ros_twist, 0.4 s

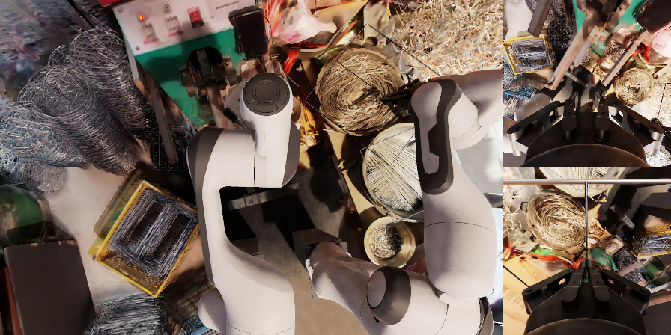R 522 -355 865, 29 31 -91, -68 74 4, 5. L 444 37 1000, 3 -5 -100, 66 -75 6, 36. Camera 285 96 1752, 10 -1 -99, -15 -99 0

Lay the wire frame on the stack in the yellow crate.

right_twist: {linear: {x: -0.067, y: 0.122, z: 0.058}, angular: {x: -0.01, y: 0.00, z: 0.32}}
right_gripper: {position: 0.000}
left_twist: {linear: {x: -0.018, y: -0.018, z: -0.008}, angular: {x: -0.04, y: 0.07, z: 0.44}}
left_gripper: {position: 0.036}
